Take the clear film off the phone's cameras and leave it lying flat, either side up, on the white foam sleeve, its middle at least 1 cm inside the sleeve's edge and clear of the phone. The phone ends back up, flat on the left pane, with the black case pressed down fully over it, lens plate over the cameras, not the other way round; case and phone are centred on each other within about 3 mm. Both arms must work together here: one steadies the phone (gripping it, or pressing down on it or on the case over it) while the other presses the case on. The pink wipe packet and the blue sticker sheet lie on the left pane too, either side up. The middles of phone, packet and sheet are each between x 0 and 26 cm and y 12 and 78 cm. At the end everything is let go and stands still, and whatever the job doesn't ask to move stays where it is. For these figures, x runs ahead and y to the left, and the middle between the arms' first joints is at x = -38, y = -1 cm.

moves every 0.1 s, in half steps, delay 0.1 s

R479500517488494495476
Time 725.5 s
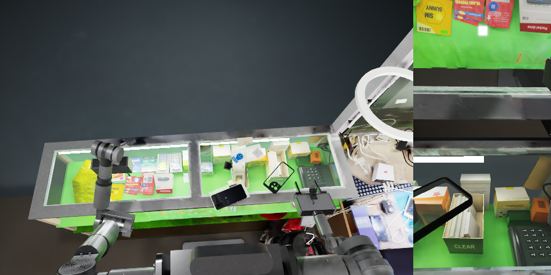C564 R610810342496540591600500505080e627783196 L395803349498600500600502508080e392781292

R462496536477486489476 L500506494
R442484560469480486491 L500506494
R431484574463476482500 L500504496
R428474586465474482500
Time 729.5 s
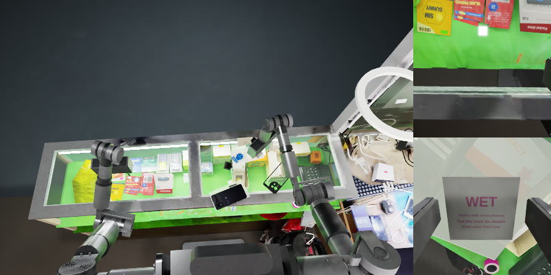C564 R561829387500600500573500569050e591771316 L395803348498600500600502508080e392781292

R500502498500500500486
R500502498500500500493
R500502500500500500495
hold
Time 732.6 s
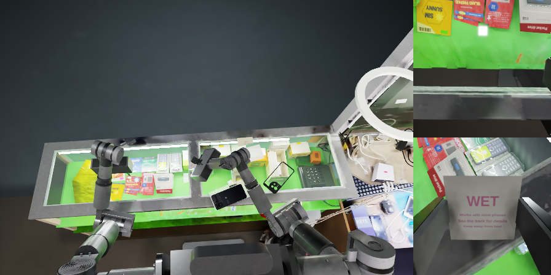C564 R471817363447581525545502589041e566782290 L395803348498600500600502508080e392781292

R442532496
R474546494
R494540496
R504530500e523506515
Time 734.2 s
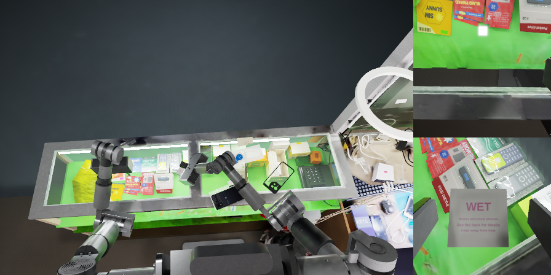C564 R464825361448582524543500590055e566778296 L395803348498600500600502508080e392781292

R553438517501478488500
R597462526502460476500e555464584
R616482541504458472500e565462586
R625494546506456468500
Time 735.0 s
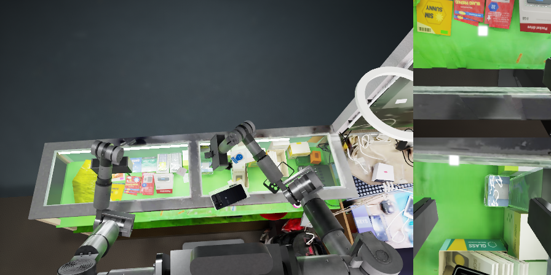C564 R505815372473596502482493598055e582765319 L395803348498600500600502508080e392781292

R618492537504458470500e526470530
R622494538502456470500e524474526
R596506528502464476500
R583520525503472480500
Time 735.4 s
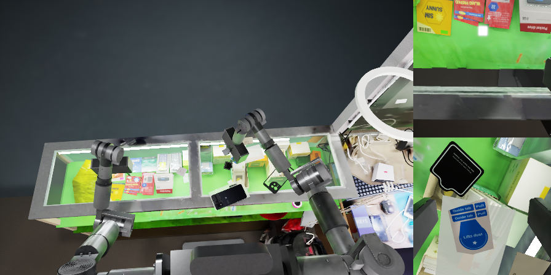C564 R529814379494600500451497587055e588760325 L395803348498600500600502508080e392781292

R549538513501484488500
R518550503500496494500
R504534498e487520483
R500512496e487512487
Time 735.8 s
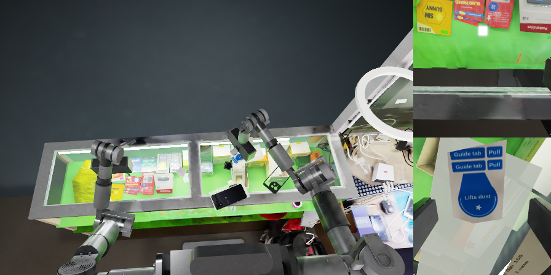C564 R537822381501600501444500583055e590760325 L395803348498600500600502508080e392781292

R492500496
R498500498
hold
hold
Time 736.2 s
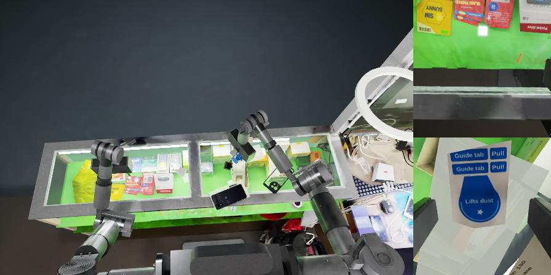C564 R536822381500600500444500583055e589762324 L395803348498600500600502508080e392781292

hold
R498506498
R496512496
R495514492
R495514492
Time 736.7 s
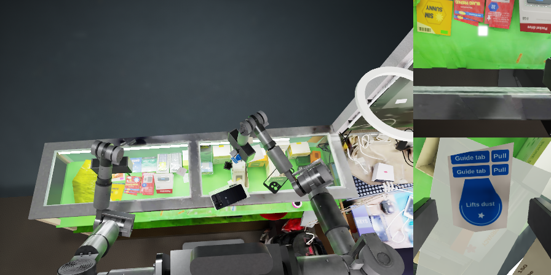C564 R535824380500600500444500583055e588762323 L395803348498600500600502508080e392781292

R498518494
R500520498e487516483
R500518498e485516483
R494516494
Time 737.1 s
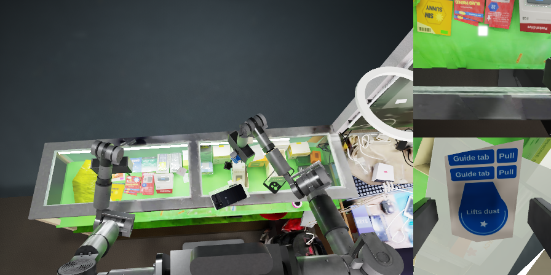C564 R535828379501600500444500583055e587764322 L395803348498600500600502508080e392781292

R498510498
R500504498
hold
hold
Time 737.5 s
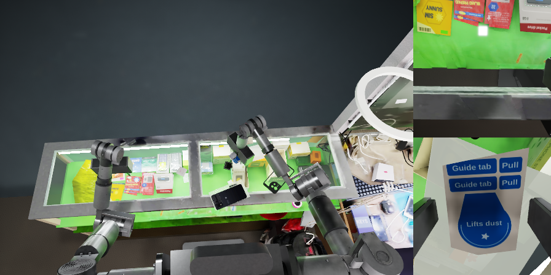C564 R535829379501600500444501583055e587765321 L395803348498600500600502508080e392781292

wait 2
R500502500
R500506500
R500504500500502500483
R500502500500502500483
R500502500500500500493
hold
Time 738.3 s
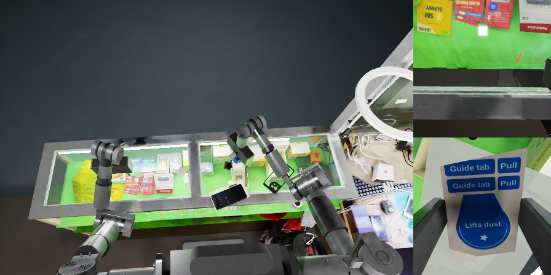C564 R535829379500600500445500583043e586765321 L395803348498600500600502508080e392781292

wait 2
R500492500500500500506
R498484500
R500478502
R502474504
R502468504e490496499
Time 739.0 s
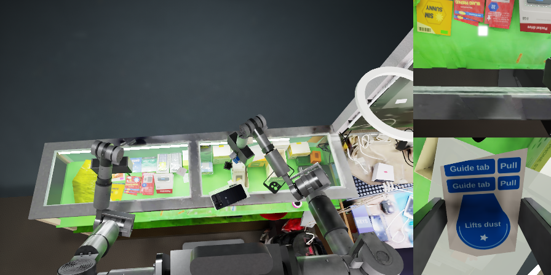C564 R535826379501600499444501583043e586765321 L395803348498600500600502508080e392781292

R502466502e488498497
R494480498
R496496500
hold
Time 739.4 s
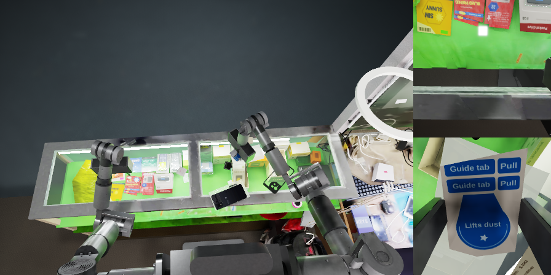C564 R535822380501600500445500583043e584764321 L395803348498600500600502508080e392781292

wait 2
R474484498500506504500
R446470499499512508500
R424474493499526518500
R417484489498538528500
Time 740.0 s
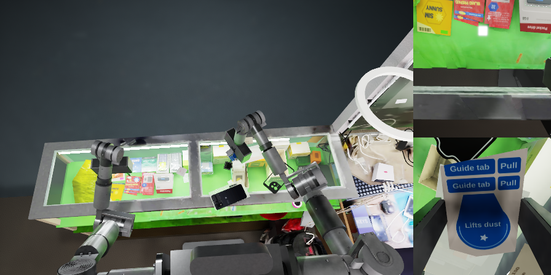C564 R526817379494600500455497589043e581763320 L395803348498600500600502508080e392781292

R419492489498542530500
R419496489498542530500
R419494487496542530500
R419494485496544530500
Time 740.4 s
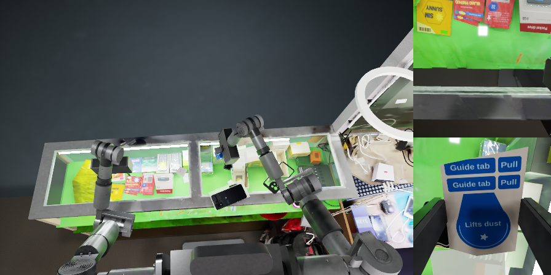C564 R507815377470595506493492599043e576768313 L395803348498600500600502508080e392781292

R419494487498542530500
R419496485498542530500
R419496485496542530500
R417494485496542530500
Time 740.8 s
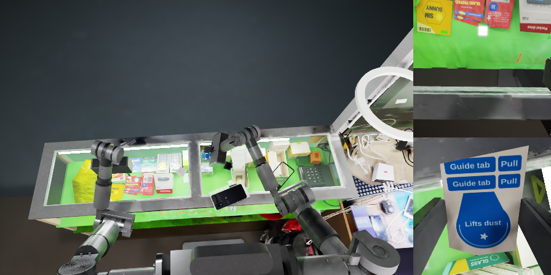C564 R490814376453587518528495596043e569774304 L395803348498600500600502508080e392781292

R402500494498536524500
R384504501499528520500e461490486
R389512505497512512500e465464518
R405522520
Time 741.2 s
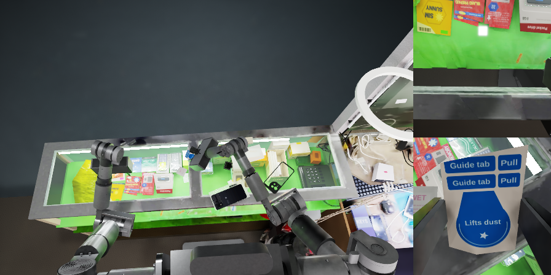C564 R470816377447581526545501590043e563774299 L395803348498600500600502508080e392781292

R439532512
R470538500
R494538500
R502530498e513504509
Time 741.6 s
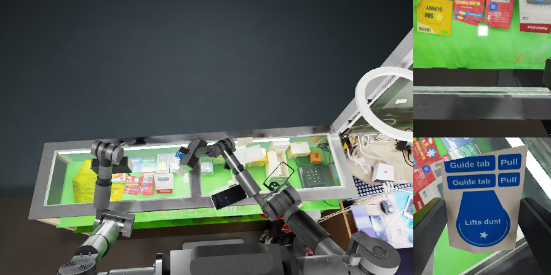C564 R462822379447581526544501590043e558768302 L395803348498600500600502508080e392781292

R504514498500500498514e513504509
R508506504502500496513
hold
hold
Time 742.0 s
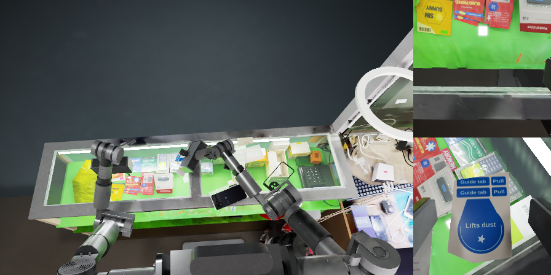C564 R462825378447581525544500590056e559769303 L395803348498600500600502508080e392781292

hold
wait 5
R502468500
R504436500
R528440468501484488500 L522502493502512498500
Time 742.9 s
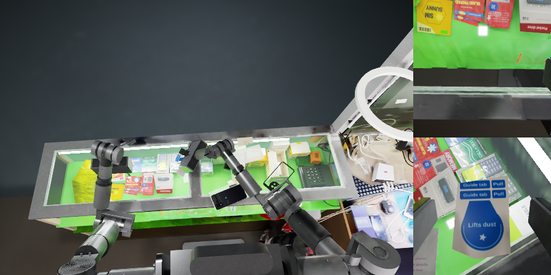C564 R463819378448581525544500590056e560769303 L395803348498600500600502508080e393781291

R554458431500468476500 L545504489504524498500
R567476420500464474500e539514514 L565508482504536496500
R573492418500464472500e541514517 L578510477506544494500e497516480
R577496421502462468500 L584512475506546494500e491514479
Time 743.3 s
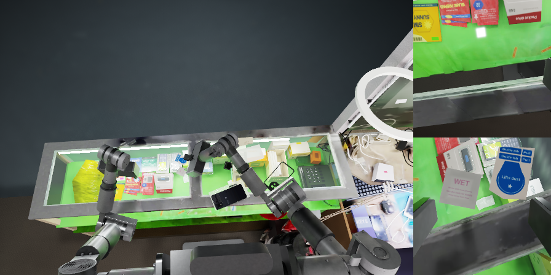C564 R476813361460591512519496598056e565770306 L408804345501600504598500482080e394784289

R577496417502460468500 L582512473506548496500
R576496415500462470500 L580510475506548494500
R576496415500462470500 L584512473506548494500
R574498414500460470500 L586512473506548494500
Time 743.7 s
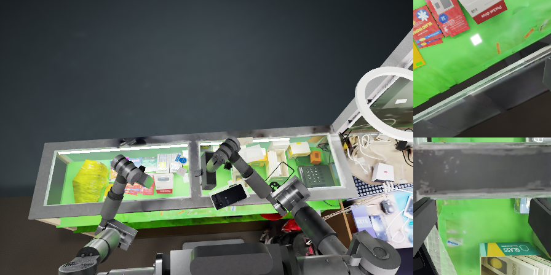C564 R493811342480598502488495599056e570772307 L425806340506600507586499449080e394786286

R574498414500462470500 L586510473506548494500e492502498
R558512432500470476500 L584510475506548494500e490498501
R543528449499476482500e520514497 L578510475506548496500
R526542472501486490500e522516495 L580510475506546494500
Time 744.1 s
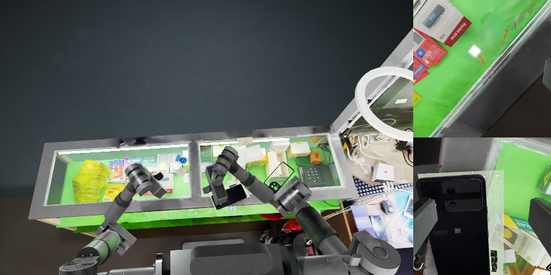C564 R505814327498600499464500593056e573774307 L443808335513599509562499421080e395787285

R512548493500496496500 L580510475506546494500
R506528496 L557508482504534496500
R502510498 L543506487504524498500
L520504493502512500500
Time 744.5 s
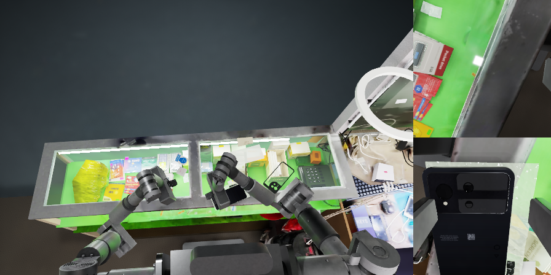C564 R507819326500600499462501593056e575777306 L456810331519598509539501408080e396787286

L504502498
hold
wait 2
R502508500
R502516500
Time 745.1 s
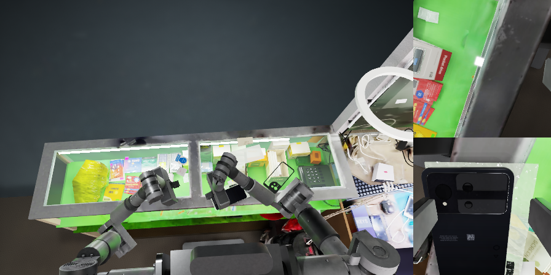C564 R507820326500600499462501593056e576777305 L457810331518598508537501407080e397787286

R502520498
R500520496
R500520498
R500520498
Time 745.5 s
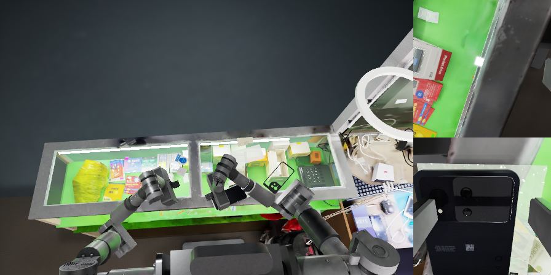C564 R507824326500600499462501593056e576778304 L457810331518598508537501407080e397787286

R502518500
R502516498
R500508500
Re505496508
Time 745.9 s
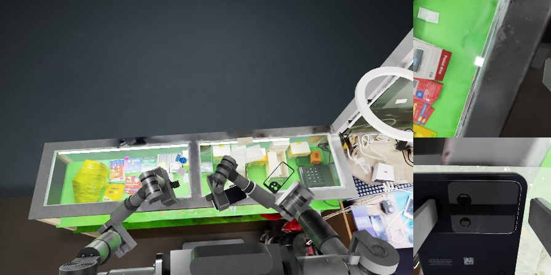C564 R507827326500600499462501593056e577779304 L457810331518598508537501407080e397787286

Re507496508
hold
hold
hold
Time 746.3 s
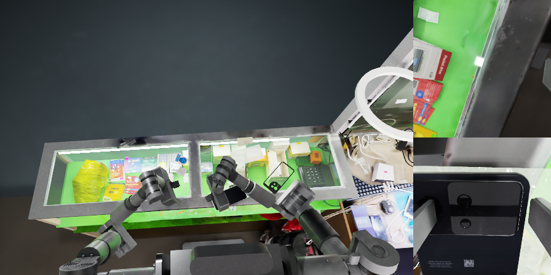C564 R507827325500600499462501592056e578779304 L457810331518598508537501407080e397787286

R500500500500500500490
R502502500500500500490
R500502500500500500482
R500500500500500500485
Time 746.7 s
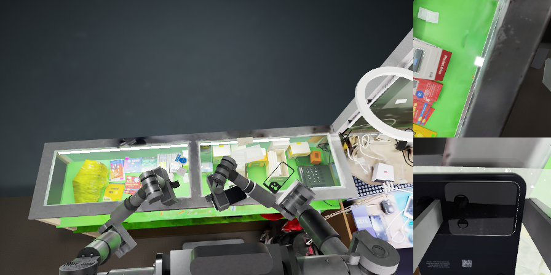C564 R507827326499600499462501592040e578779304 L457810331518598508537501407080e397787286

R500498500502500500493
R500498500500500500495
R500500500500500500495
R500500500500500500495
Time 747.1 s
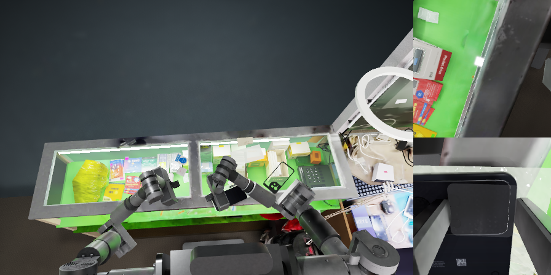C564 R507827326500600499462500592039e578778305 L457810331518598508537501407080e397787286

R498492500500500500505
R496484500
R496478500
R498474502
R498470502
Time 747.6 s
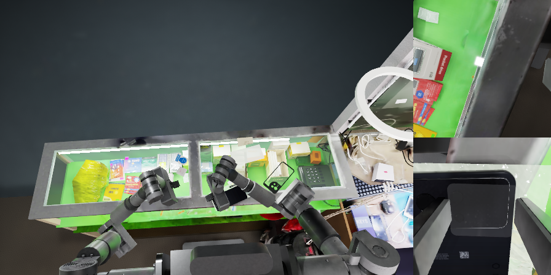C564 R507824326501600499462501592039e577777305 L457810331518598508537501407080e397787286

R500466502
R500480500
R498494502
hold
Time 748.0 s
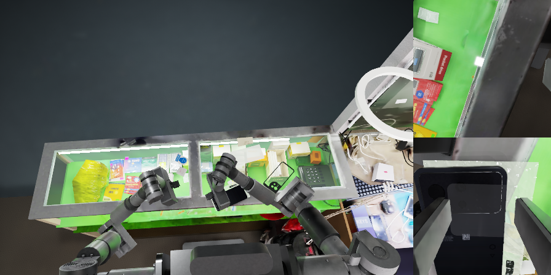C564 R507820326501600499462501592039e577776307 L457810331518598508537501407080e397787286

hold
R518500527500498500500
R537502552500496500500
R559500582500494500500 L530500500
R568498596500492500500 L562500500
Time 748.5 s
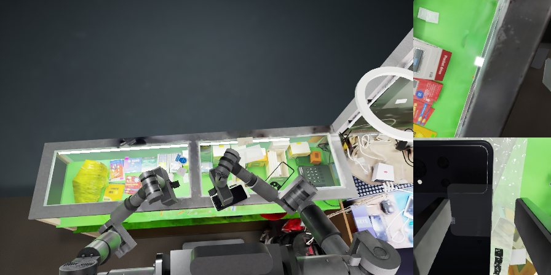C564 R513820335500600499458501591039e581774311 L459811331518598508538501407080e400787287

R573498607502494498500 L594500498
R575496607502494498500 L616500499
R576496605500492500500e538480526 L622500498e602494508
R575496607500492500500e533480524 L624500498e602490504
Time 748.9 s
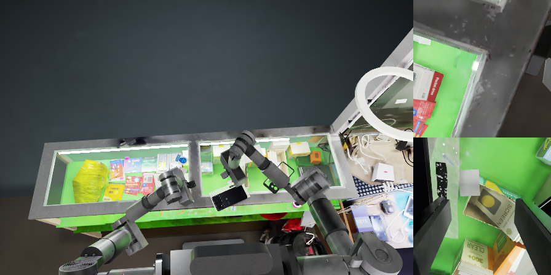C564 R528819357500600499451501587039e591769319 L480811331518598509538501407080e415785290

R570498599500494500500 L627500494
R574496601500494500500 L625500496
R570500595500494500500 L624500498
R563502586500494500500e507474518 L622500498
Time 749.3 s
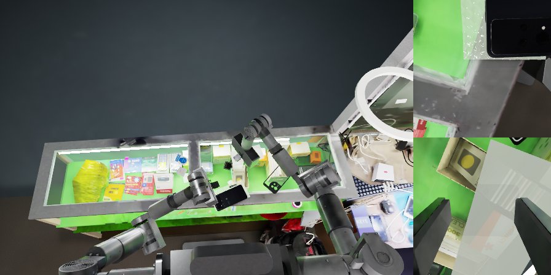C564 R543820377500600499446501584039e597764324 L506812331518598508538500407080e434782291

R535528548e492500499 L596514496
R505550510 L572530495
R498546496 L536544496
R502532496 L508546501
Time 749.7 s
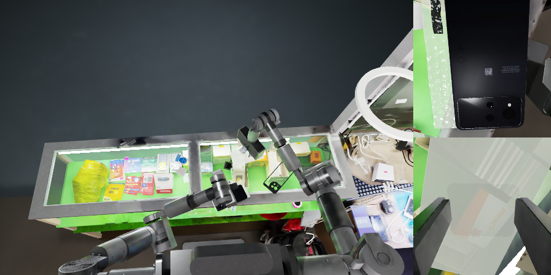C564 R547826384499600499445500583039e597763324 L522818330519598508537500407080e443778292

R500514500 L500528500
R500504500e490506493 L498510498
Re490506493
R496500498
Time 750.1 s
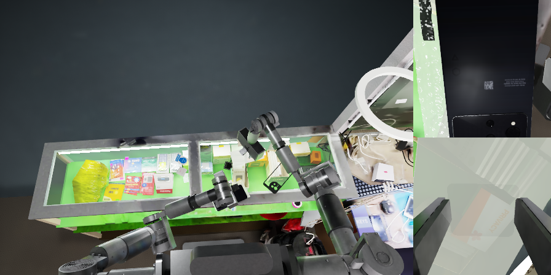C564 R547828384500600500444500583039e596764323 L522821330519598508537500407080e443778292

hold
hold
hold
R500500500500500500514 L502506496500498500500
R500500500500500500514 L502512492500496500500
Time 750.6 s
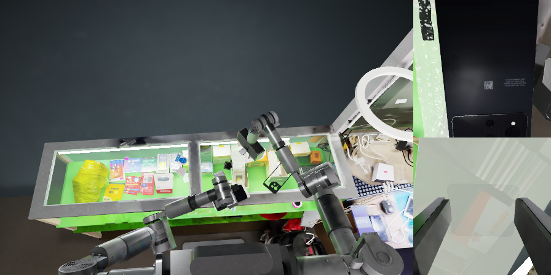C564 R547828384500600500445500583049e596764323 L522822330519598508538501408080e443779291

R502470500500500500505 L503514490
R502438502 L505514490500496500500
R519428487493498512528e514494505 L502516494
R536430470485494521528e534506498 L500518496e505512480
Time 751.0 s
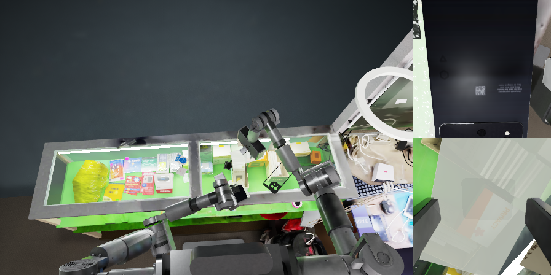C564 R548818382497600497443501582070e598764324 L523824328519598509540501408080e443780289

R551462457476494531510 L500512500e507510482
R565488448470492536500 L500506496
R576498445468494536500
R574498447470494536500
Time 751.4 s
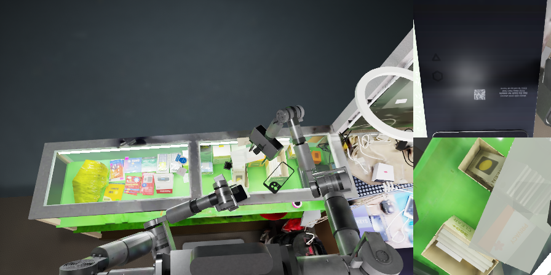C564 R560812371474593475437503577080e609766322 L522827328518598509540501408080e443781287

R569498448470492536500
R572498444468492536500
R570496446470494534500
R568496446470492534500
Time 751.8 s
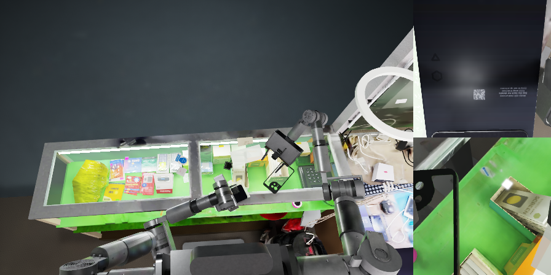C564 R574811359453574453430501572080e620768319 L522827328518598509540501408080e443781287

R557512457474494528500
R544526469479496521500
R523538481487498511500
R506544494494500504500
